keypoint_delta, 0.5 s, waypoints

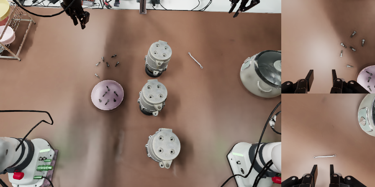R 444 522 621, -2 100 -9, 51 -6 -86, 28. L -289 584 598, -10 99 -5, 87 6 -49, 41. Camera 838, 2 93 37, 100 -2 0

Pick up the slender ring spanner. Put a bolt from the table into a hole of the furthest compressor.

R466607479554502505478498486 L616630524472495468497500511
